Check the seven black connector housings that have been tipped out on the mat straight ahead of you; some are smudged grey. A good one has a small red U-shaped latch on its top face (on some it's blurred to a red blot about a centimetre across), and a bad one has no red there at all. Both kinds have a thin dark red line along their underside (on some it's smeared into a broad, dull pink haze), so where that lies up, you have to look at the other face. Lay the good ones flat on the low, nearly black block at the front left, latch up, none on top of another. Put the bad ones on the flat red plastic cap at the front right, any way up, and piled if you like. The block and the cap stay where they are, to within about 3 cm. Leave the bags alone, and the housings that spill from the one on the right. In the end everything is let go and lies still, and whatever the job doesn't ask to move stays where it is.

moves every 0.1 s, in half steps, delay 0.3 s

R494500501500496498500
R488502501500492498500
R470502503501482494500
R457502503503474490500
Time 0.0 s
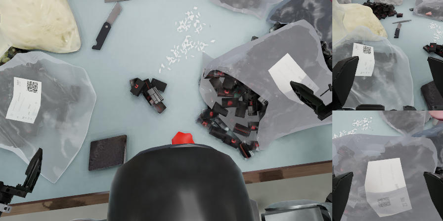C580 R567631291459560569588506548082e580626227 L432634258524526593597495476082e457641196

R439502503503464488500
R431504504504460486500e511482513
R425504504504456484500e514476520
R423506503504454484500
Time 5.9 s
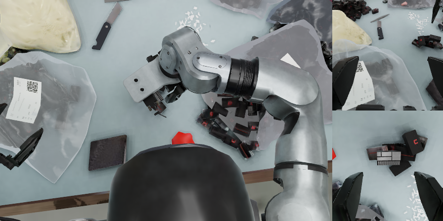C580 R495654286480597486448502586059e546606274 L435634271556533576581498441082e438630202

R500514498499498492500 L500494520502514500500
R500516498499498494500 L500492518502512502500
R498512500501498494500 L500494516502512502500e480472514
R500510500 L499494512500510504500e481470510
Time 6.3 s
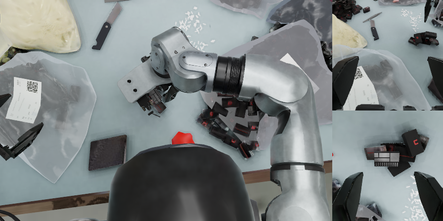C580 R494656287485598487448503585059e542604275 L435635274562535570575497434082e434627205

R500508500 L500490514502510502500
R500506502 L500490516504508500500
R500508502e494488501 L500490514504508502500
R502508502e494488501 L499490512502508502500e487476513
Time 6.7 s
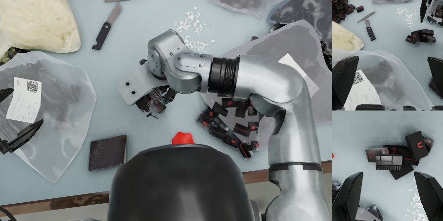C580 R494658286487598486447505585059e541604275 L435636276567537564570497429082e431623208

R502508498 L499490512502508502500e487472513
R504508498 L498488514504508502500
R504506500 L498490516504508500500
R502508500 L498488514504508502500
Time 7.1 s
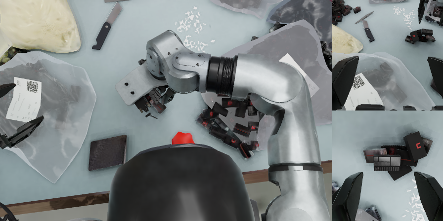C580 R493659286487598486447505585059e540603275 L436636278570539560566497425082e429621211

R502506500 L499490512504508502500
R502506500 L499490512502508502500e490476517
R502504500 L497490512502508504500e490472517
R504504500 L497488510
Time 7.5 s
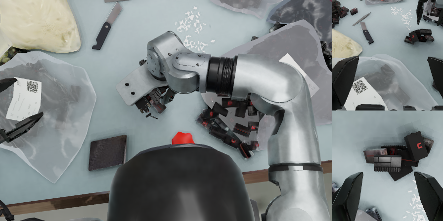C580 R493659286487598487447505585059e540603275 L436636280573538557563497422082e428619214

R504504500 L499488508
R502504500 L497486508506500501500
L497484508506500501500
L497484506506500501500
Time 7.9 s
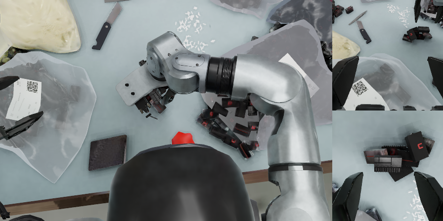C580 R494659286488598487447505585059e540603275 L436637281575540554560496420082e427616216

L498488504
L498490504
L498494502
L498496502
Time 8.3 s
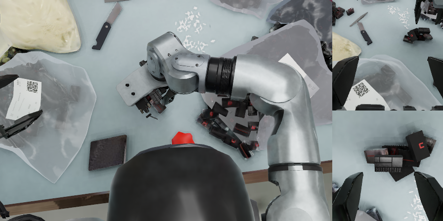C580 R494660286488598486447505585059e540603275 L436636281575539554560497420082e427616216

hold
hold
hold
hold
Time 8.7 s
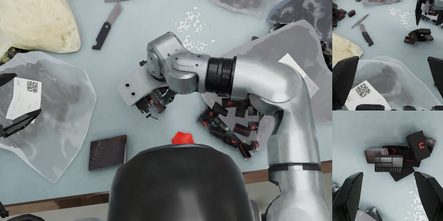C580 R494660286488598486447505585059e540603275 L436635282574539555560498420082e427616216

R500502500
R500506500
R498512500
R498516498
R498522498
R498524498
R496524500
R498520500
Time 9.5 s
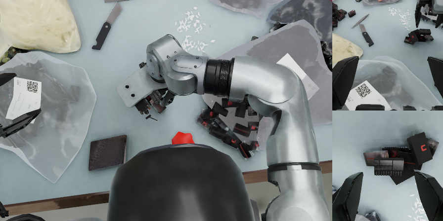C580 R493662286488598486447505585059e539605274 L436635282574538555560498420082e427616216

R498514500
R500508500
hold
hold
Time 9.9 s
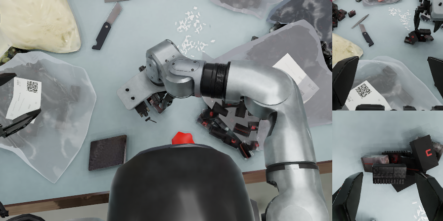C580 R493666285488598486447505585059e539607274 L436635282574538555560498420082e427616216

hold
hold
R500500500500500500466
R500500500500500500466
R500500500500500500479
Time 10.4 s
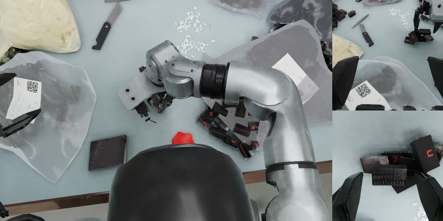C580 R493666285488598487447505585059e538607274 L436635282574538555560498420082e427616216

R500500500500500500488
R500500500500500500488
R500500500500500500488
R500498500
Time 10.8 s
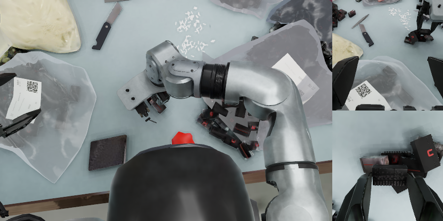C580 R493667285488598487447505585038e539607274 L436635282574538555560498420082e427616216

R500494500
R500484498
R500476498
R508472481502496500490
R512472463502492500490
R521484442502486498490
R524494428504482498490
R523500438502484498490
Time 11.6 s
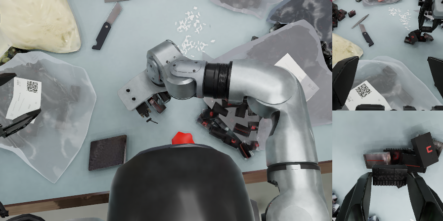C580 R495663283489599488446505584038e541606274 L436635282574538555560498420082e427616216

R528506433502484498490
R528510435502484498490
R530512433504484498490
R521508454502488498490
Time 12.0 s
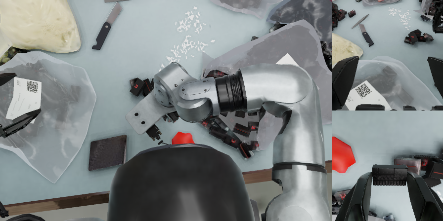C580 R498662274491599489439504579038e544605274 L436635282574538555560498420082e427616216

R518506462502492498490
R516506468502492498490
R516506466502492498490
R513506471502492498490
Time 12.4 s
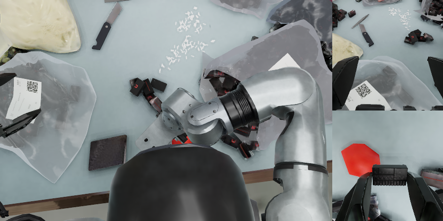C580 R503664264493599490433503574038e546607274 L436635282574538555560498420082e427616216

R513504477
R510504481
R506502487
R506504487500496500490
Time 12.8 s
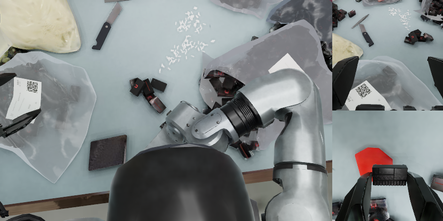C580 R505665259494599491430502571038e546608274 L436635282574538555560498420082e427616216

R508504485
R508504481500494500490
R508504483
R505502489
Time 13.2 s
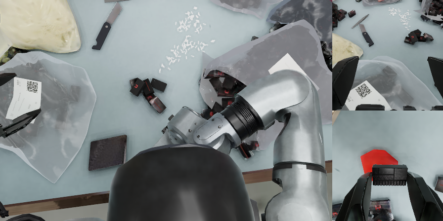C580 R506665258494599491429502571038e546608274 L436635282574538555560498420082e427616216

R505502493
R503502494
R502502496
R502502496
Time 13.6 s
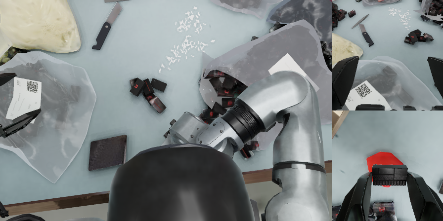C580 R507665256494599491428502569038e546609273 L436635282574538555560498420082e427616216

R502502496
R500502496
hold
hold
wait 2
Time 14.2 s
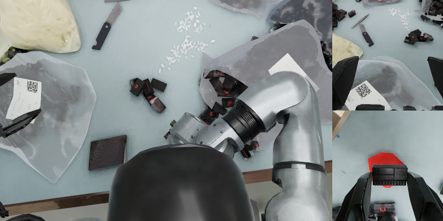C580 R507666255494599491428502569038e546610273 L436635282574538555560498420082e427616216

R500502498
R500506498
R500512498498500502490
R500518498
R498522500496500504490
R498524500
R498522502
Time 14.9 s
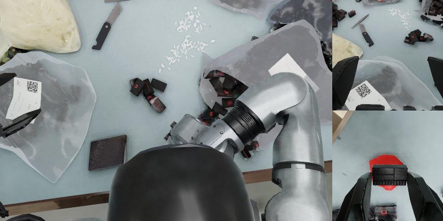C580 R507667254494599490427502569038e546610273 L436635282574538555560498420082e427616216

R500518502
R500512502
R500508502
R500504502
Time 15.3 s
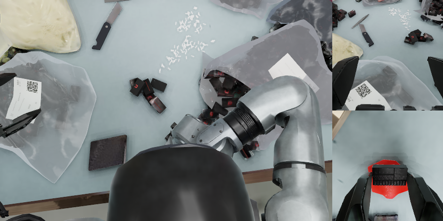C580 R507671254493599489428502569038e548612272 L436635282574538555560498420082e427616216

hold
R500502500500500500514
R500502500500500500513
R500502500500500500510
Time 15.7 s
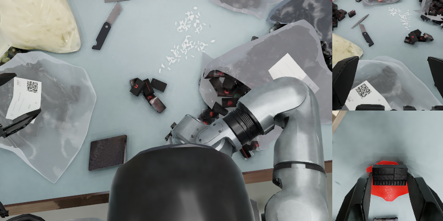C580 R507672254493599489427502569038e548613272 L436635282574538555560498420082e427616216

hold
hold
hold
hold
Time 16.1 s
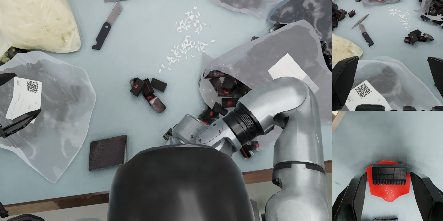C580 R507672254492599489427502569049e548612272 L436635282574538555560498420082e427616216

R500496500
R500492500
R502482502
R500472502
R502464504500496500500
R500460504500492500500
R497464510502484502500
R493470509504474502500
R492480515506466503500
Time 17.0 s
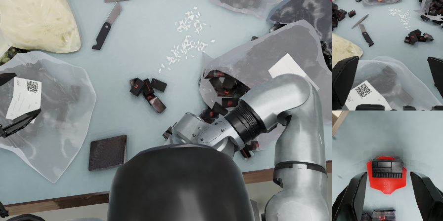C580 R507667256493599490426501567049e548609273 L436635282574538555560498420082e427616216

R492488521508458501500
R491494525510456501500
R489496525510456501500
R491498525510456501500
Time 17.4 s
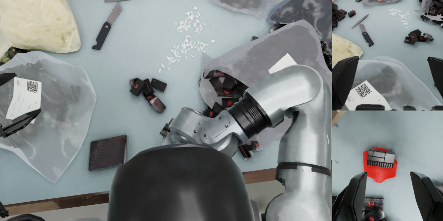C580 R506663258492599492415498553049e548603274 L436635282574538555560498420082e427616216

R491496527510456501500
R491496529510454501495
R491496529510454501495
R491496529512456501500
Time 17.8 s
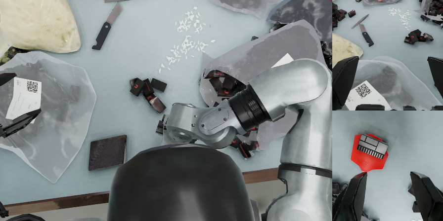C580 R504662262493600495405495532049e548599275 L436635282574538555560498420082e427616216

R491494529512456501500
R490494531512456501500
R488492531512456501500
R488492531512456501500
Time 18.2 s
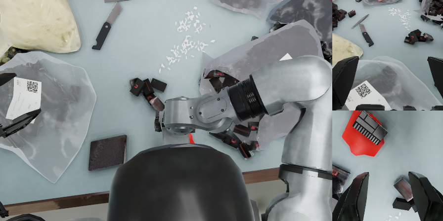C580 R503662266493600499400493504045e548595275 L436635282574538555560498420082e427616216

R487492529510456501500
R488494531510456501500
R488494531512456501500
R488492531512456501495
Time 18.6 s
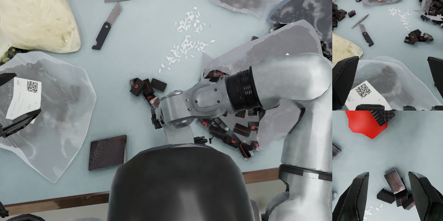C580 R501661271491600503404492473045e546593275 L436635282574538555560498420082e427616216

R488492531512456501495
R488496531510460503500
R491502529510466503500
R493502523508480501500
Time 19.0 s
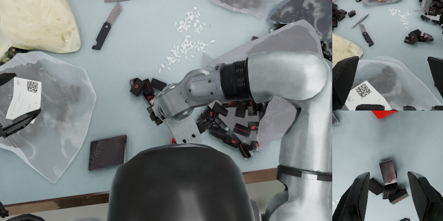C580 R500661275489599506413493451042e544591275 L436635282574538555560498420082e427616216

R494504517506488501500
R494506513504494500500e496512502
R492508513504494502500
R490504513
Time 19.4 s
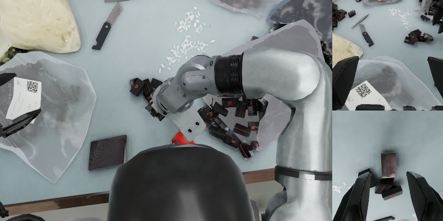C580 R498662278487599507425495434041e542592275 L436635282574538555560498420082e427616216

R490502513
R491504509
R493502507
R495498507
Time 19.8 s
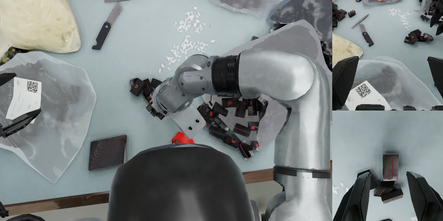C580 R498665280487599508427496431041e541593275 L436635282574538555560498420082e427616216

R497496508
R497496508
R497494508
R497494508
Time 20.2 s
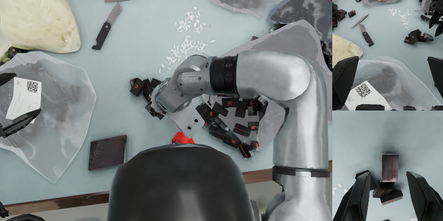C580 R498665280486599508428495431041e541594275 L436635282574538555560498420082e427616216

R497496506
R498496504
R498496502
R498496502
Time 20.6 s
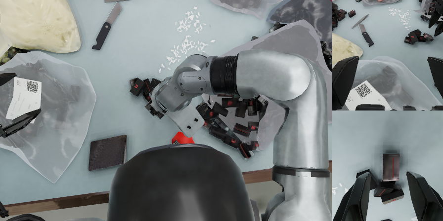C580 R498665280486599508427495432041e541594275 L436635282574538555560498420082e427616216

hold
hold
hold
hold
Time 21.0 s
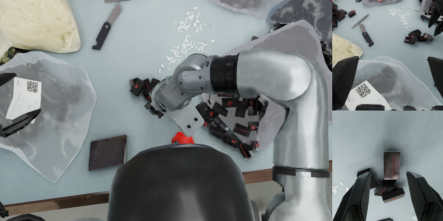C580 R497665281486599509427495432041e541594275 L436635282574538555560498420082e427616216

R498502500500500498500
R496506498
R494512497502498496500
R494518497505498494500
R496526500505498494500
R500532502505500494500
R502530504
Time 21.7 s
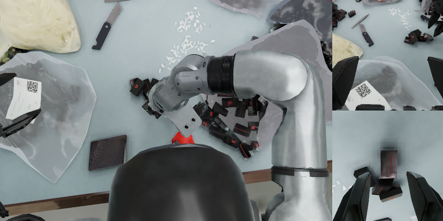C580 R496665280486599509427496432041e539595275 L436635282574538555560498420082e427616216

R502526504
R502518504
R502514502
R502510500
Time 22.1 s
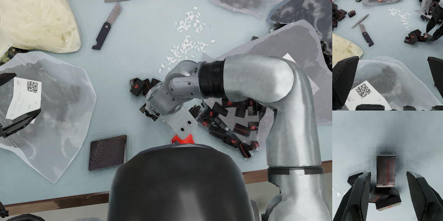C580 R495670280488599511427498432041e537597275 L436635282574538555560498420082e427616216

R504508498
R504506498
R504506498
R504506498500498498469
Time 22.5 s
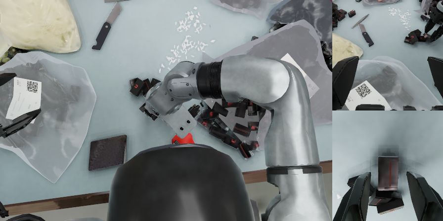C580 R495671281488599511427499432041e536598275 L436635282574538555560498420082e427616216

R502504498500498500469
R502502498500498500481
R500502498500498500488
R500502500500500500488
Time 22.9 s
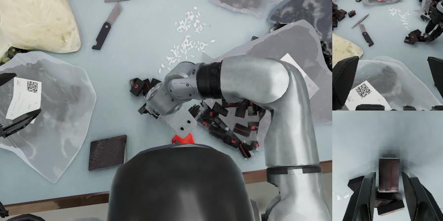C580 R495671281488599511427499432026e536598275 L436635282574538555560498420082e427616216

R502502500500500500488
R500498498
R500496498
R502486500
R500474498
R498458498498500502490
